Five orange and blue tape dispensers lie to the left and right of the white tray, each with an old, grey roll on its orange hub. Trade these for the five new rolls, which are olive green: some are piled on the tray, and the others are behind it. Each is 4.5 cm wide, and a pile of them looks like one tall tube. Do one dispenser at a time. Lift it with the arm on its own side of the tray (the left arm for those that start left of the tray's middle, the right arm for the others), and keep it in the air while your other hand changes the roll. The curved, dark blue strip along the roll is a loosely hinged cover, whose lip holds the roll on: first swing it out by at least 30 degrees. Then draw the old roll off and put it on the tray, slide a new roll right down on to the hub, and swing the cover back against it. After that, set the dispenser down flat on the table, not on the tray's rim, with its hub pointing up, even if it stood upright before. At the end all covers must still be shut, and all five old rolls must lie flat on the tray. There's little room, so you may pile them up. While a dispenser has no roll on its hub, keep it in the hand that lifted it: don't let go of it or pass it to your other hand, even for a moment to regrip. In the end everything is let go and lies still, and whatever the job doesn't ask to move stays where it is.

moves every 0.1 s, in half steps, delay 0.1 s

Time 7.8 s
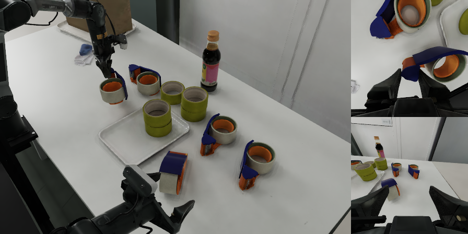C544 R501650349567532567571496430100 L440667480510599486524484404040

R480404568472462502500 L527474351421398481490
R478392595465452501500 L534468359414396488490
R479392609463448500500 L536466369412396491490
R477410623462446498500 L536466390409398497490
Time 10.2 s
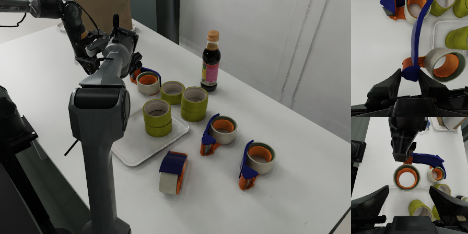C544 R455645443474586545572486568100 L433655465515599499561490421040

R493494502 L507498501
R494496500 L506500502
L504500501
hold
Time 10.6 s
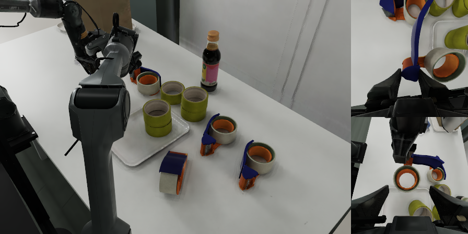C544 R455645443473585545572487568100 L433655465515599499560490420040

hold
hold
hold
hold
hold
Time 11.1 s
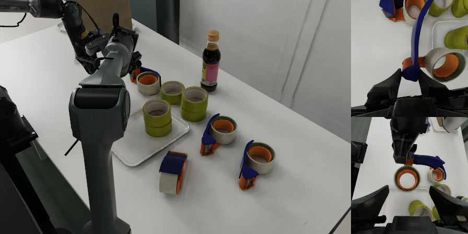C544 R455645443473585545572487568100 L433655465516599499559490420040

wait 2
R495508506502498501500
R488516511503498503500
R481532521505498504500
R475546531506500505500
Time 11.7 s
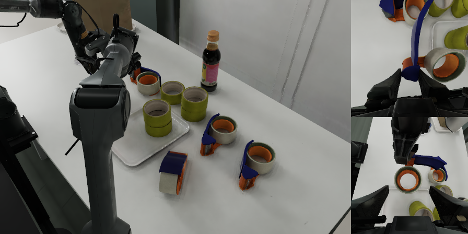C544 R453646444472585545571487569100 L433655465516599499559490420040

R475556534505500504500
R478560531
R486546525
R491532519
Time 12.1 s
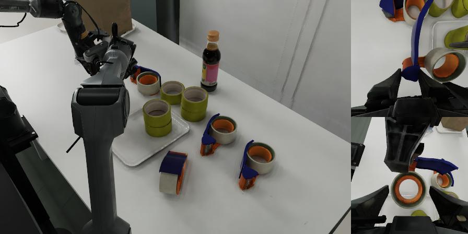C544 R449654448470584546571488569100 L433655465516599499559490420040

R497514513
R499502510
R502496507
R502496507
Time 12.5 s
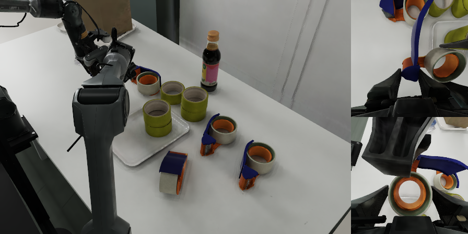C544 R448658449470584545571489570100 L433655465516599499559490420040

R502496507504502501460
R500496506503502500460
R500498503502502501460
R502500501500502500460
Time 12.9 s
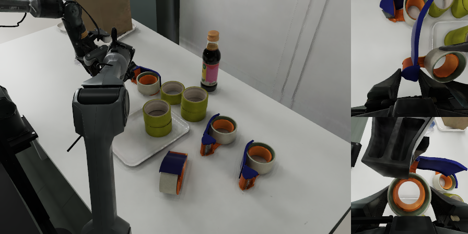C544 R448657450470584546571488569086 L433655465516599499559490420040

R502500501500502500460
R500488500
R498478499
R495456496
R492434493
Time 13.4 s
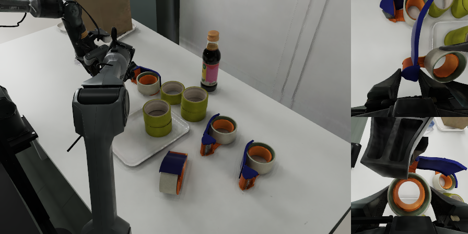C544 R448657450470584546572488569086 L433655465516599499559490420040

R491432492
R492436491
R495456493
R498472493
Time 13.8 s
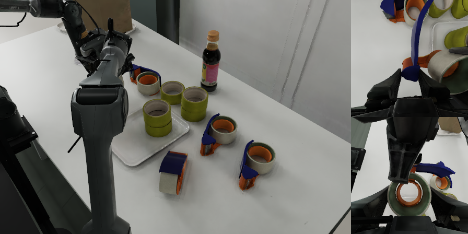C544 R447650450470583546572489568086 L433655465516599500559490420040

R500482494
R500484494
R500484494
R500484494
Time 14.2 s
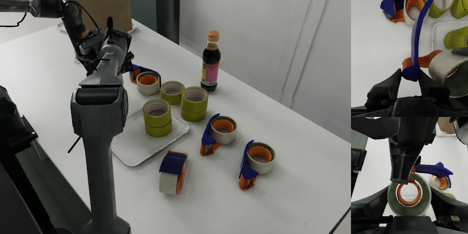C544 R447648450470583546572488568086 L434655465516599500559490420040

R500486494
R502492494
R501500496
hold
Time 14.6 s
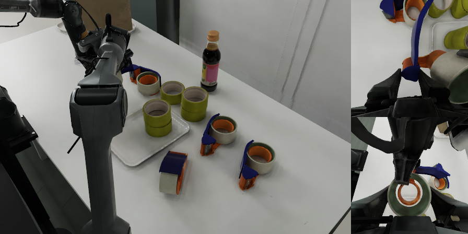C544 R447646449470583547572488568086 L434655465516599500559490420040

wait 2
R511502488
R521500476
R545496452500502500490
R567492436500506500490
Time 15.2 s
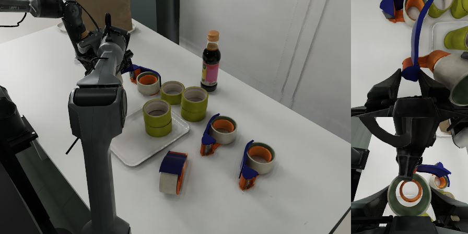C544 R448646446470584545571488569086 L434655465516599500559490420040

R577486434495532503490
R573480439490556505490
R553494446485590505490
R542510452480614504490
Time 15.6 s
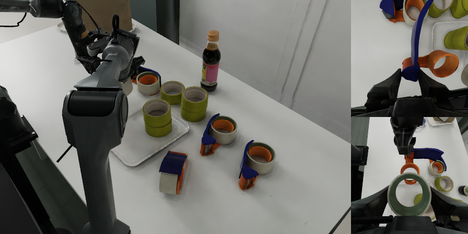C544 R458642435478586546583492555086 L434655465516599499559490420040

R524540457483628501490
R509562457489632501490
R509580460497628497490
R510564474504594495490
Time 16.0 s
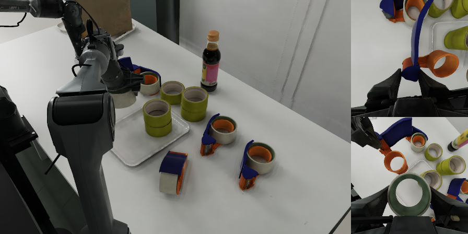C544 R461647427510590542599494491086 L434655465516599499559490420040

R512578474507596492490
R524592473511602494490
R533604468518616495490
R534588474517596493490
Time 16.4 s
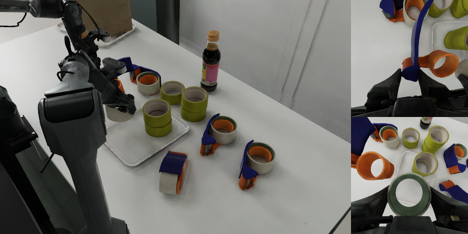C544 R462657423534587536578495438086 L434655465516599499559490420040

R533568478514574493490
R525540484507540492490
R516524488501518493490
R512518489495506493490
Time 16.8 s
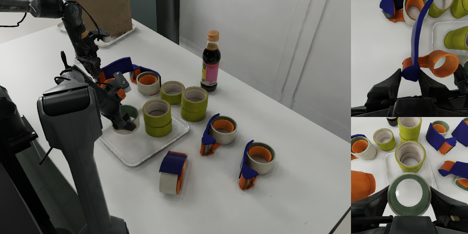C544 R465666422548583528548502412086 L434655465516599499559490420040

R509518489494502495490
R509518489493500496490
R509518489491500495490
R507516492493500496490
